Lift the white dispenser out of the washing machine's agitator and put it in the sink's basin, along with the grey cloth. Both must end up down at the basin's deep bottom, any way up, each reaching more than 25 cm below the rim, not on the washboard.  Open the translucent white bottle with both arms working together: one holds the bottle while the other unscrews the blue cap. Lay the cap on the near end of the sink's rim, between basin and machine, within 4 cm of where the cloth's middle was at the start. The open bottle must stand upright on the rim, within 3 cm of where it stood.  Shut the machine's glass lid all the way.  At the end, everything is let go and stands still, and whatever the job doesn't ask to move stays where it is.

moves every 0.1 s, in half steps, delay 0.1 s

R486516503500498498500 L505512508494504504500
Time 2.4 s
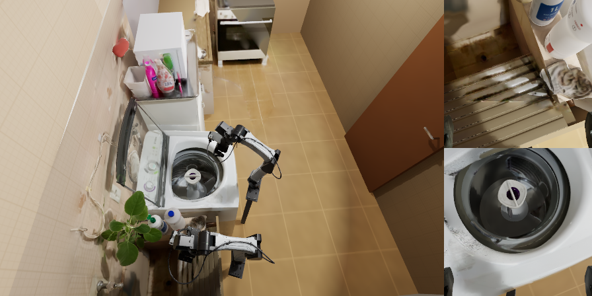C558 R489787431452587514530501596098 L452790298456589513525498597098

R474534504500496496500 L511524515488508507500
R457554509499494492491 L518536525481514513495
R441566512499492490491 L522530528478516522495
R441556514502494494495 L513516519480512524500
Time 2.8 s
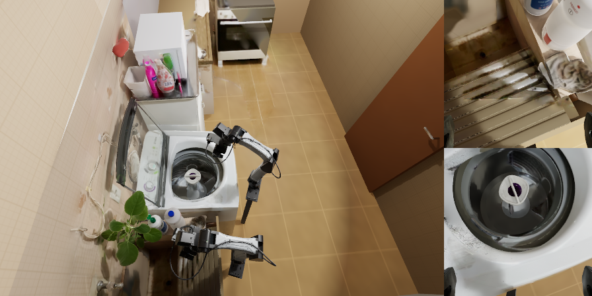C558 R485794431457589511527502596090 L456798303458590511533504594094

R441556514504494496494 L507516516478510528500
R439556515504494496494 L503522516476510528500
R437558517504494496500 L507530520476512526500
R435566517504492494493 L507526520476510528492
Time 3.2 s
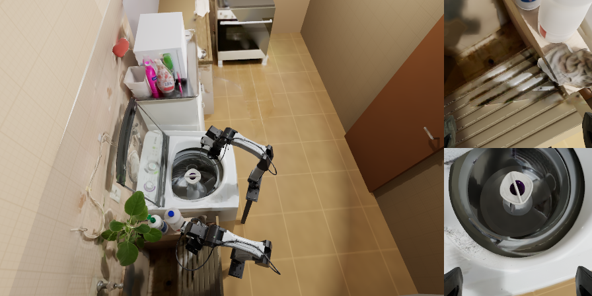C558 R477804432460591508524502597084 L460805307452587507543517589094

R435568517504492494493 L503524518476510530492
R437564515504492494500 L503524518476510530500
R435566515506490494493 L503524518476508530495
R435570515505490492493 L503524520476508532495
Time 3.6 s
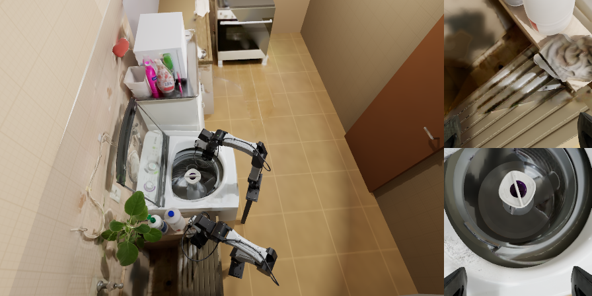C558 R469813434464593507522501598076 L464812312446584502550530581086

R439570513503490492500 L503524518478508532500
R439572515503490492494 L503524518478506532500
R439568515504490494494 L503522518480506532500
R439560515506490494500 L503520520480506532500
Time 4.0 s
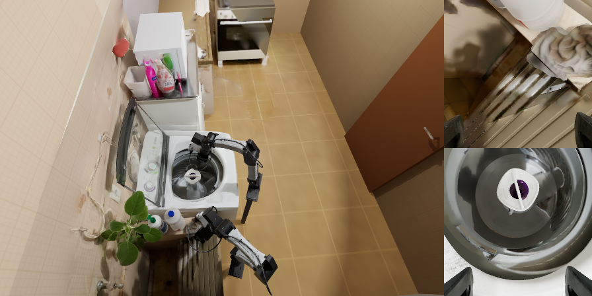C558 R461828436471596504518501598066 L468821318438578498556547568083

R439560513506488496494 L505522518480506532492
R439560513506488496494 L505522520480508534492
R443558512506488496500 L503522518482506531500
R447564512504488494494 L503526520480508530500
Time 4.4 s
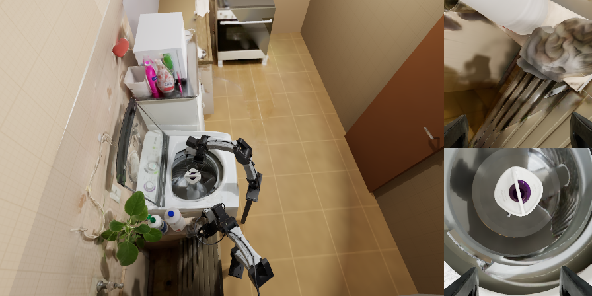C558 R454839437477597503514500599061 L471828323430571497558560555076

R449570512504488494495 L504528522480508530500
R455568509504488494500 L504528522480508530500
R458574507503486492495 L503530520480508530492
R462576505503486490495 L501528518480508532492
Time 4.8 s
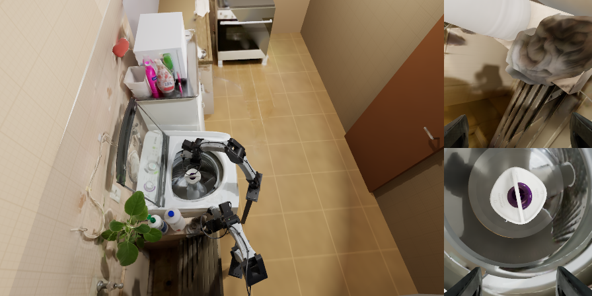C558 R448852438482598501510501599054 L474835327424564495557571542072

R464574505503486492500 L501528518482510529500
R468580504503486490500 L501528518482512529500
R470582504503486490500 L499528518482512529500
R470582504503486490500 L501528518480514530500
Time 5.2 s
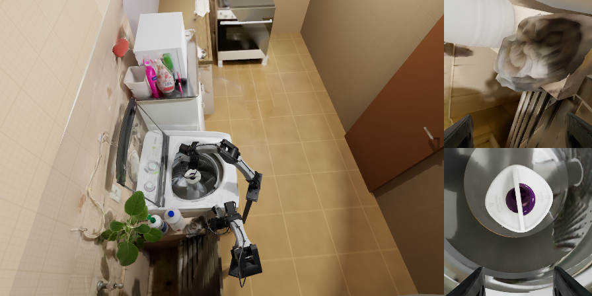C558 R445863439487599500506501600051 L476842330419558495554579530068

R472586502503486488492 L499528518478514530492
R476586502501486486492 L499528518478516530492
R476580502501488488500 L499524518480516530500
R486558501501490490500 L497512512486512525500
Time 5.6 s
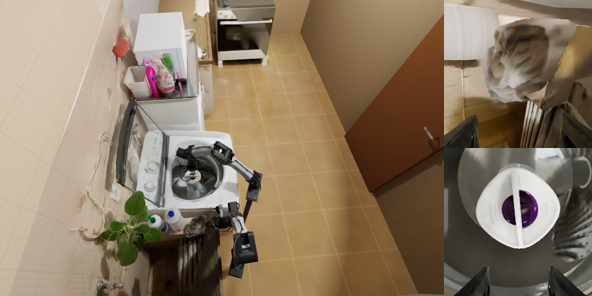C558 R440878440493600499501501600044 L478852333413549497549586514061

R492550499501490490500 L497504510490510523500
R490542499501490492500 L497502508490508523500
R490544499501490492500 L498506506488510521500
R498544496501492490500 L498504502485508519500
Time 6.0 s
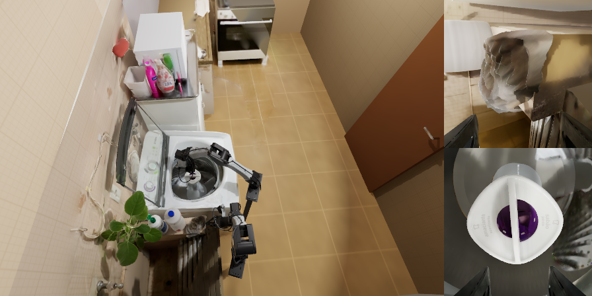C558 R438883440494600499498500600044 L478854336411545500545589509061

R502540494501492490500 L496500500489506517500
R502534494501492490500 L496496500489506517500
R500530494501492490500 L498498498489504517500
R502530494501492490500 L498498496487504515500
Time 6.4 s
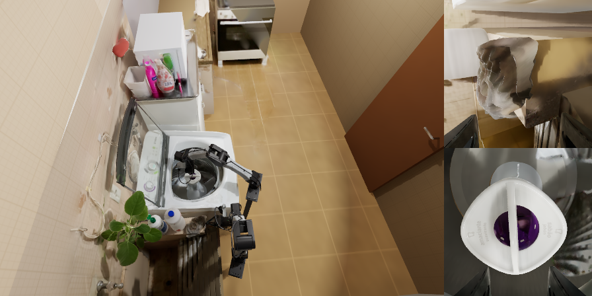C558 R436888441495600500496500600044 L478857337409542502542591504061

R508532493499494488500 L498498496487504515500
R513532491499494488500 L498494496489504515500
R515526491499494488500 L498492494491504515500
R517520491499494488500 L497490492491502513500
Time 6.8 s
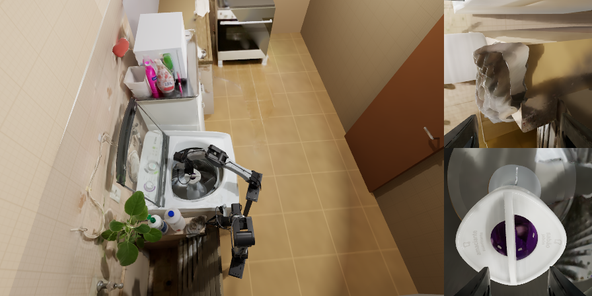C558 R435890441496600500495500600044 L479858338408540503540592501061

R515516491499496488500 L497490490493500513500
R515516491499496488500 L497488490493500511500
R515516491499496488500 L497490490491500511500
R517516489497496488500 L497490490493500509500
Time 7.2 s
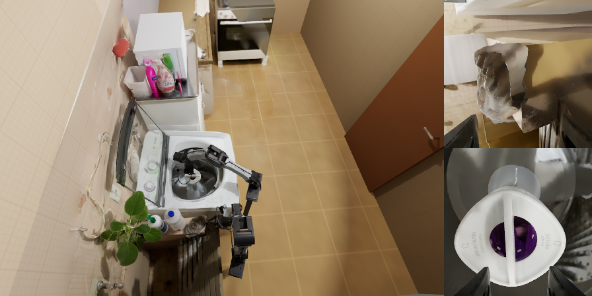C558 R435890441495600501495499600044 L478858338408539503539592500061

R519516491497496488500 L497494492494500506500
R516510493497496492500 L497496492494500504500
R508502497 L500500494
hold
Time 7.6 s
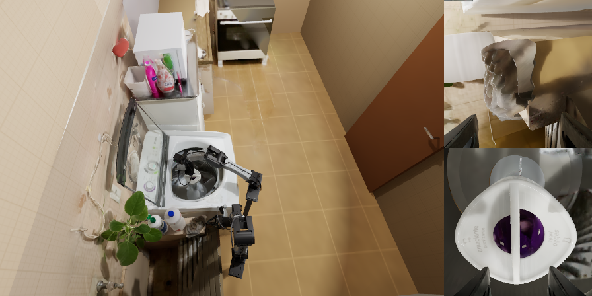C558 R437893440501600499493501600044 L478857337406535502535594499061

hold
R498498502
R496498502
R496498502
R496498502
hold
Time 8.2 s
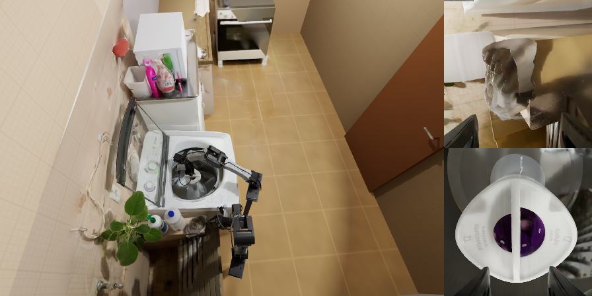C558 R437892440501600499493501600044 L478857337406535502535594498061

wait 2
R502528500 L486506501500500498490
R502550500 L476510502500500498490
R504568500 L470512504502500498495
R506564498 L473508514508500497500
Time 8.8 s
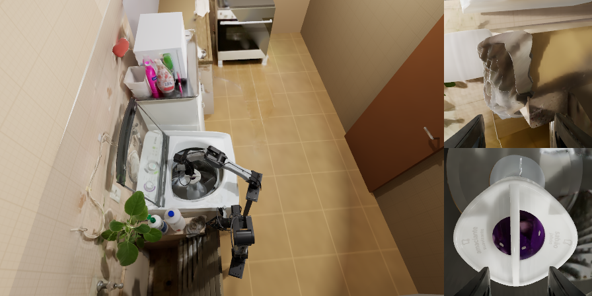C558 R437896440501600499493501600044 L476858334406534500534594493052

R506558498 L476508522512502497500
R504548500 L476508524512502497500
R504548500 L475510520512502497500
R508548497 L477508520512502497500
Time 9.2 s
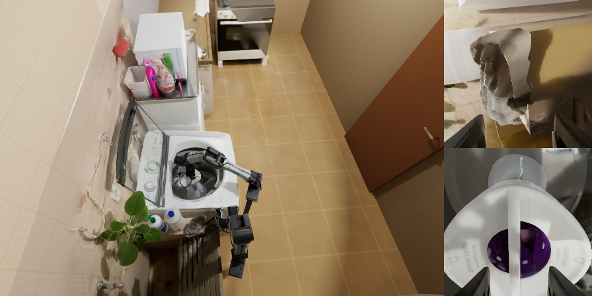C558 R437901440500600499493501600044 L473859335406534500534594493052

R510544497 L481510517512504495500
R510540497 L483512515510504493500
R510534497 L487512515508504493500
R510534497 L487514513505504492500
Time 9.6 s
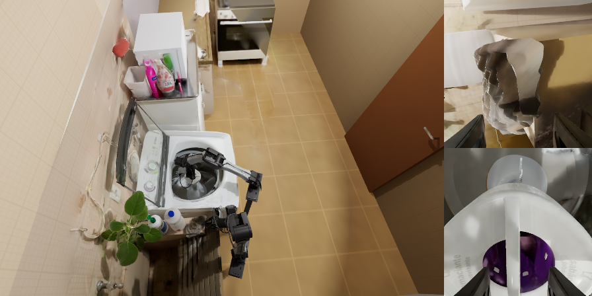C558 R437905440500600499493501600044 L471859336405532500532595496051

R512536497 L487516511503504492500
R512534497 L487516509503504492500
R514530497500500498460 L490516507503504492460
R512524497500500498460 L494516506501504492460
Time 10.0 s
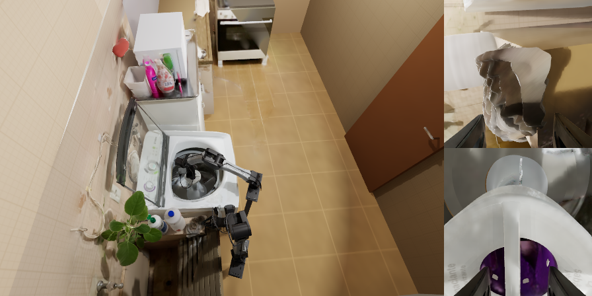C558 R437907440500600499493500600033 L469860336405532501532595497042

R510520497500500498479 L495510508506504494468
R512520499500502498494 L492512507503502492484
R510520499500502498494 L494510506505502492485
R510520499500502498494 L497512508505502492485
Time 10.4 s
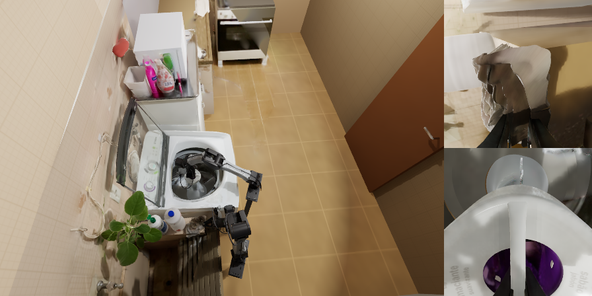C558 R437908440500600500492500600007 L468860336405532501532595497016

R510520499 L499510508504502494490
R512520499 L501510508502504494490
R510520499 L500510506502504494490
R510520499 L500510506502504494490
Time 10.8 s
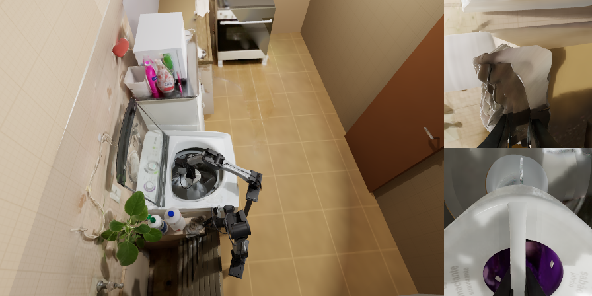C558 R437908440500600500492500600007 L468860336405532501532595497016

R512520497 L500508506502502494490
R510520497 L500510506502502494490
R510520499 L500510506502502494490
R510520499 L500508506502504494490
R512520499 L500508506502504494490
R512510499 L502490504505498492490
R510502499 L502470502511494489490
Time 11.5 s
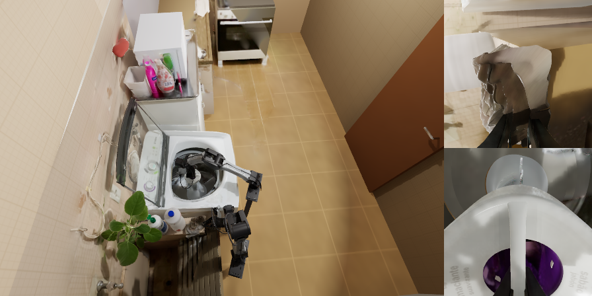C558 R437908440500600500492500600007 L468860336406533501533594497016

R512488499 L502442498519488485490
R512474497 L504418494523482484490
R512472497 L501428492519482489487
R512450497 L502424478519478489488
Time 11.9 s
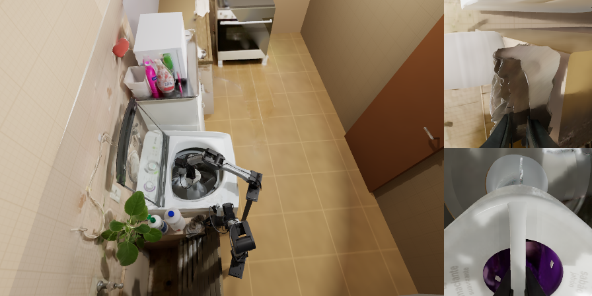C558 R437908440500600500492500600007 L468850338409541501541591509014

R512426497 L503422462519474485488
R510398499 L500416446527468482490
R506370502 L497414436533466484490
R504354502 L498444418531466482490
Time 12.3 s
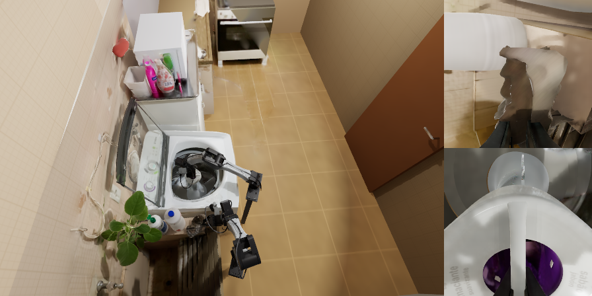C558 R438902439502600499492501600007 L467840332413550494547585525014

R504352502 L499466406531466480490
R504380502 L501476428525474486490
R502380502 L501480432527476488490
R500376502 L499486430527478486490
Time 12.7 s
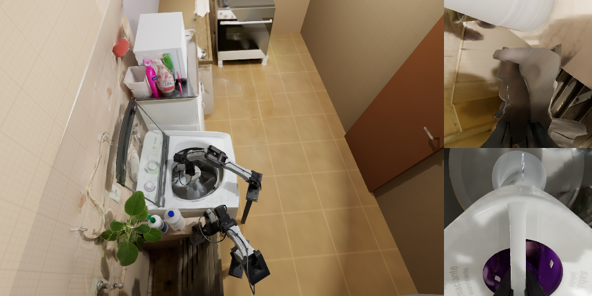C558 R439889439502600499492501600007 L467838319421560488550575542014

R500380502 L497488434525478490490
R500366502 L491496434525480488490
R502358502 L485508439525482486490
R500374502502502506494 L484506449523486488490
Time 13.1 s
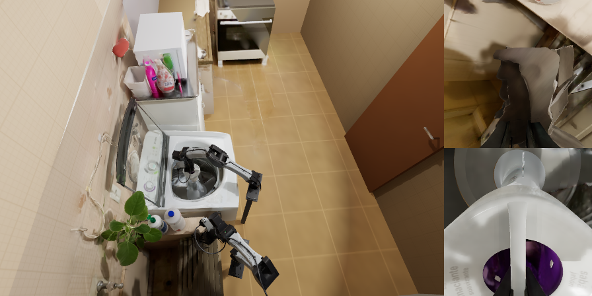C558 R438878439504600498492502600007 L465838306429568483547564561013

R504368500501500508494 L471508462525488490490
R508366497499500510494 L454510475529488492490
R506378498499500510494 L451504484526488498490
R509376491495498512494 L435506495526488502490
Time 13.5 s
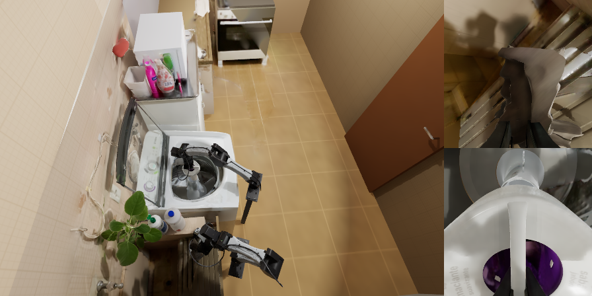C558 R439867439504600498492502600007 L462844295442579480544552573013

R511376485491498517494 L418502504529490506490
R515380481487496517494 L406494499529484512490
R516382475484496521494 L394490502529482514490
R522388474480496522494 L384486511527484518490
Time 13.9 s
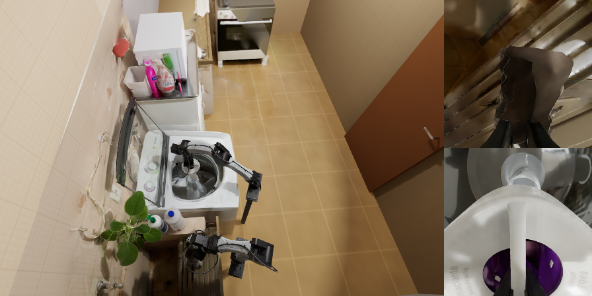C558 R440857437500600496490504599007 L457852292452586482542541581013

R530396472477496520494 L378492509527482518490
R526416478481498515494 L396482510522484520490
R526420476479496518494 L398484507521482518490
R526418470477496518494 L396490506523478516490
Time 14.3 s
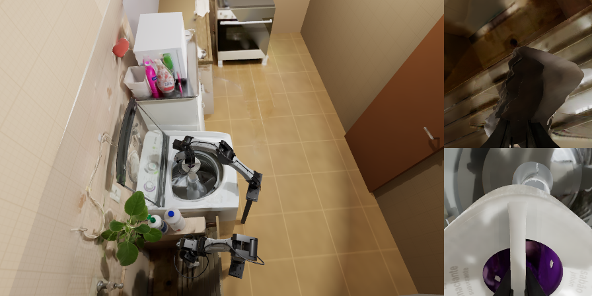C558 R442847435494599490487510599007 L447858291456589485536533587013

R528410466475496520494 L386502500525474512490
R522414472479496520494 L404496501521478512490
R524414468479496520494 L404494501519478513490
R525420462477496520494 L400498501521478512490
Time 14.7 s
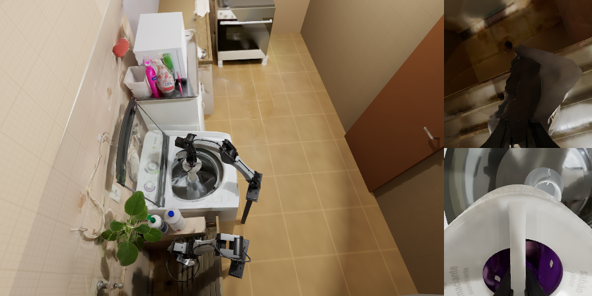C558 R445839431490598482483517597007 L435864290461592488527523594013

R531420458473496518494 L389508496523474508490
R525426462477496518494 L410504499519478509490
R523426460475496518494 L416508498517478507490
R527428454473496518494 L418514500518478505490
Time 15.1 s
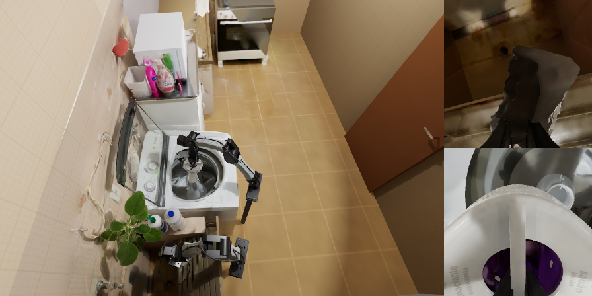C558 R448834427486596474480523595007 L424869288464593491517516597013

R530426446471494518494 L408528497520476501490
R525432456475496516494 L434516497516480499490
R524432450473496516494 L446524500514482497490
R526434442471496516494 L450534504514484495490
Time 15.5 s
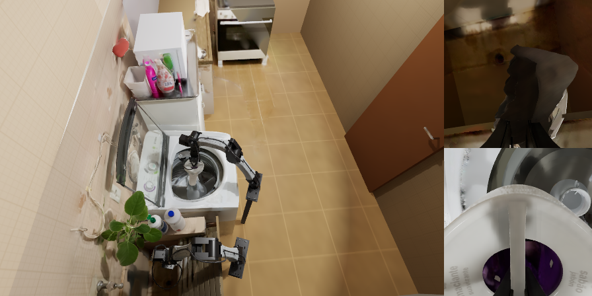C558 R450830423485593467477530593007 L414875286466594494508509599013

R529436434469494516494 L444548502516482493490
R531434426467494516494 L450562502513484491490
R528436420465492517494 L458562499511486491490
R526440416463492517494 L458560501510488493490
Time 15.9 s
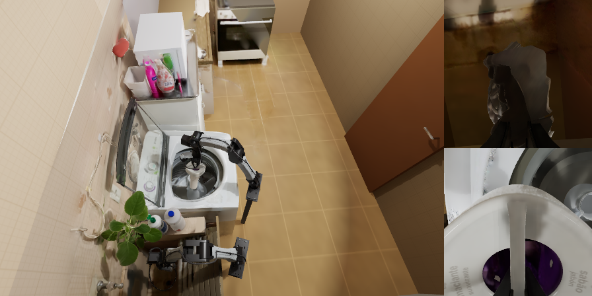C558 R454826417484588456475539589007 L407887286473596498502503600013

R523444410463490515494 L464564505508490493490
R523446408463490515494 L470568506506492494490
R523444408463492515494 L476572506504494494490
R519446426469494516494 L480548505502494496490
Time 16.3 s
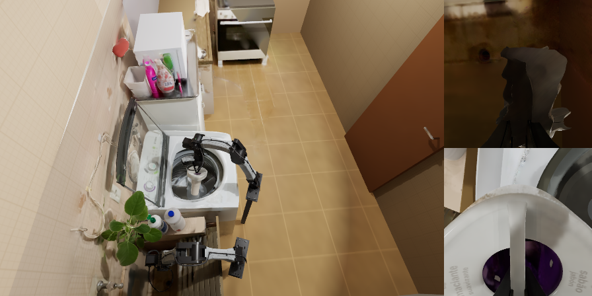C558 R457825407486583445471549582007 L404901286479598499499500600013

R515448429471496516494 L478548506502496498490
R513450427471496516494 L472550506502496498490
R514454419469494514494 L468566506502498498490
R509454429471496514494 L478554506
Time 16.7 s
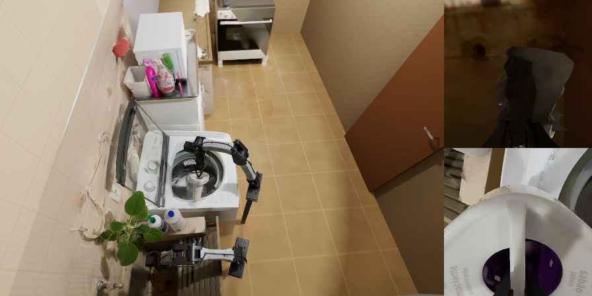C558 R460824399489578438468556577007 L403912286483598500498500600013

R507456429471498512494 L486558507502498494490
R509458429471498512494 L482560507500498496490
R510458421469498510494 L472568506500498496490
R509456431471500510494 L484554507
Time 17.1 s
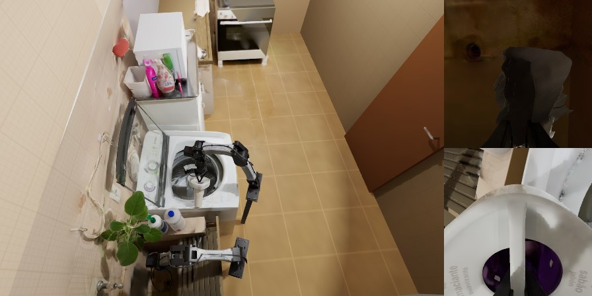C558 R462825390492574433465561571007 L402924286486599500498500600013

R507458431471500508494 L492558507501498492490
R507462429471500508494 L493562509501498490490
R508464421470498506494 L487574509501498490490
R509462431472500506494 L495558508501498490490
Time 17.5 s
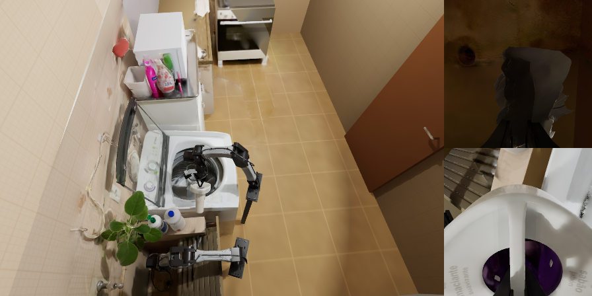C558 R463826382496570428465566566007 L400936286488599500498500600013

R507460431472500506494 L511560509501498488490
R507464429472500504494 L515562511501498488490
R508466423470498502494 L509570511501498490490
R507464431472498502494 L511556511501498490490
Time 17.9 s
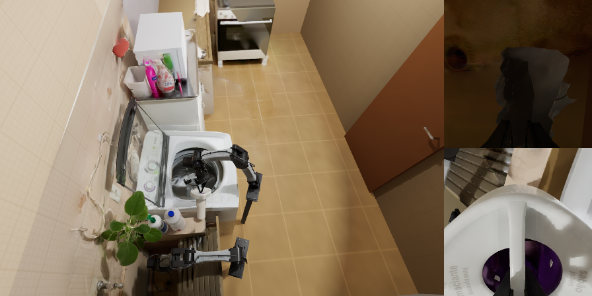C558 R464827374500566425464570562007 L400947286492600500498500600013

R506464439472500502494 L521548510501498488490
R504468448474502502494 L521536510499498490490
R506472451474502500494 L513530511500498494490
R507472453474502500494 L513526511
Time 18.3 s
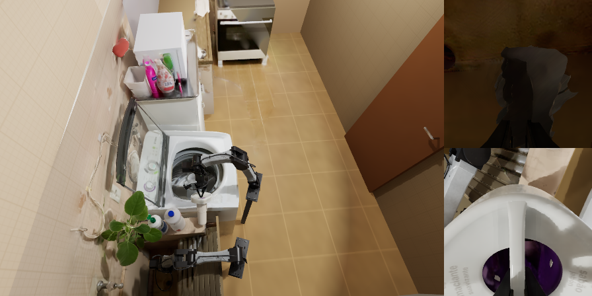C558 R465828368503564423464572559007 L403955286495600500498500600013

R505470458474502500494 L515526511500498494490
R505470462476502500494 L519528513499498492490
R505470464476502502494 L523530512499498492490
R505472466478502500494 L527532512499498492490
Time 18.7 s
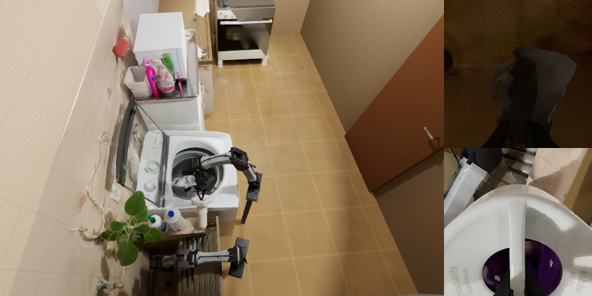C558 R465828365504562422464574557007 L403957286495600500498500600013

R506474467478502500494 L529534512499498492490
R504472468478502500494 L529536512499498492490
R504472470478502500494 L531532512499498492490
R504472474478502500494 L533528512501498492490
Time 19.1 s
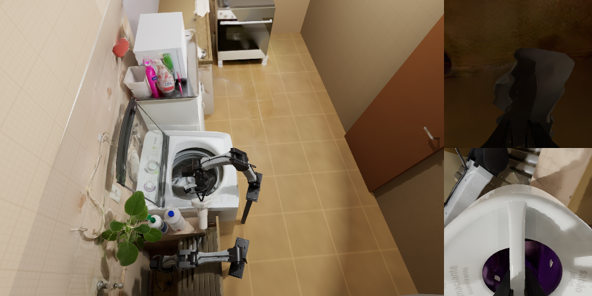C558 R465828363504561421464575556007 L402959286495600500498500600013

R506474477478502500494 L533526514501498490490
R505474480478502500494 L535528513501498490490
R505474480480502499494 L533526514501498490490
R505474480480502499494 L535526513501498490490
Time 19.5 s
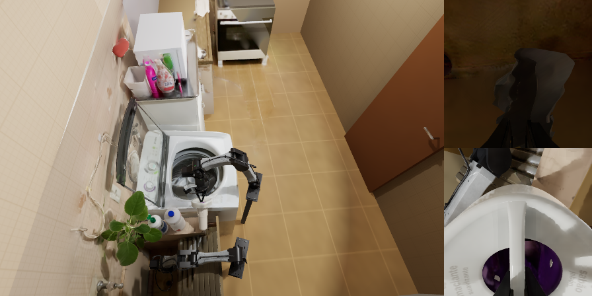C558 R466828362505561421465575555007 L402959286495600500498500600013

R505474482482502501494 L535526513501498490490
R503476484484502501494 L535526513501498490490
R501476488488502503494 L535526515501498490490
R499476492492500505494 L535526515501498490490
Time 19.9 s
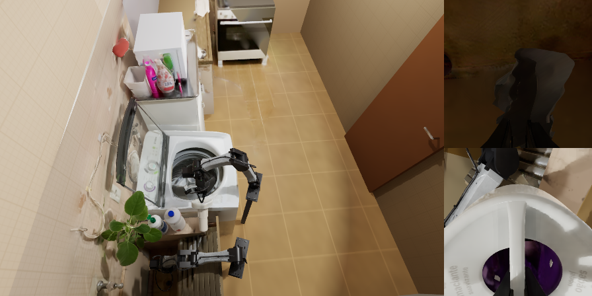C558 R466827360505555417467579551007 L402959286495600500498500600013

R502482496494500504494 L535526515501498490490
R502486500 L535526513501498490490
R502490500 L535526513501498490490
L535526513501498490490
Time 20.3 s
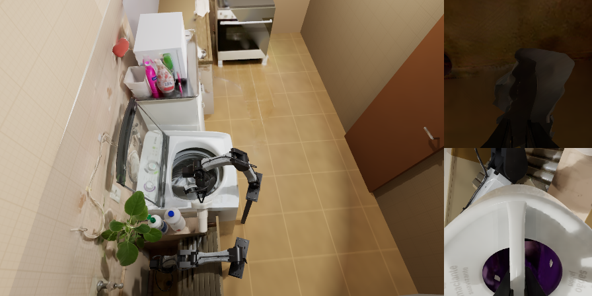C558 R466824360504553415466580549007 L402959286495600500498500600013

L533526514501500490490
R500504502 L535526515501500490490
R500504502 L533526516501500490490
R500504502 L535526513501498490490
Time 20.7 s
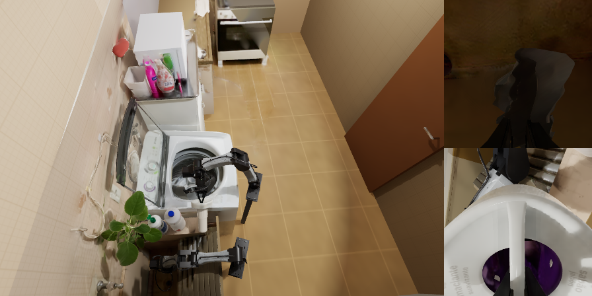C558 R466824360503553415465580549007 L402959286495600500498500600013

R500504502 L535526513501498490490
R500504502 L535526513501498490490
R500504502 L535526515501500490490
R500504502 L535526515501500490490
R500504502 L535526515501500490490
R500504502 L535526513501498490490
R500504502 L535526513501498490490
L535526513501498490490
L535526515501500492540
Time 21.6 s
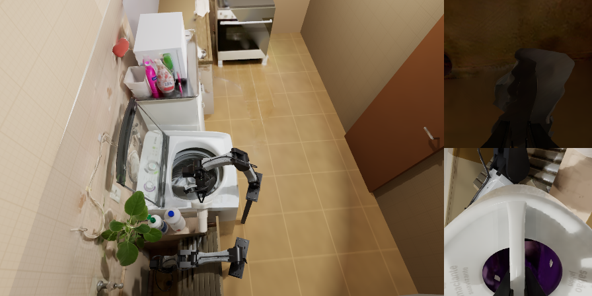C558 R466824360503553415465580548007 L402959286495600500498500600013

L535526515501500490540
L535526515501500490540
L525516512500498494534
L511504509500498496527
